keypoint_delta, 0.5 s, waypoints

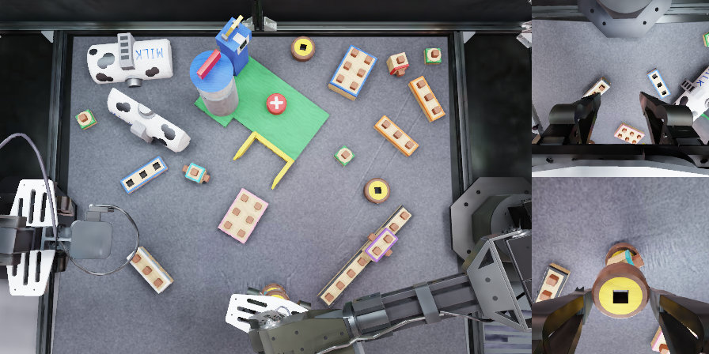R 19 746 -138, 2 100 1, -97 2 25, 51. L -313 645 -11, 1 100 0, 1 0 100, 53. Camera 844, 0 99 12, 100 0 0

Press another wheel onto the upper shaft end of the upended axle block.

R500494499453502519530498469 L500500500500500504500500495
